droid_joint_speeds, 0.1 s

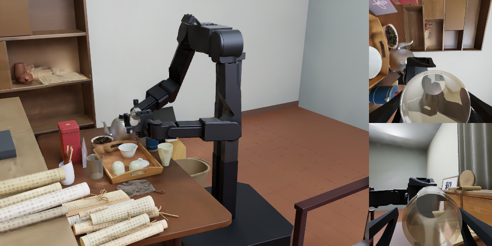R joints -15 20 38 -71 -5 51 -55, 458 -14 243, 15 87 47, 99 -17 -1, 84. L joints 0 -7 -7 94 97 4 -66, 473 38 248, 27 -96 0, 1 0 100, 73. Torso joints 60. Base. Camera 846 1667 838, -33 -88 -34, -94 35 0

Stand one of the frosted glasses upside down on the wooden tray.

[-0.10, -0.01, 0.00, 0.07, -0.02, -0.05, 0.02, 0.53, 0.00, 0.00, 0.00, 0.00, 0.02, 0.00, -0.02, 0.42, 0.000, 0.000, 0.000, 0.00]
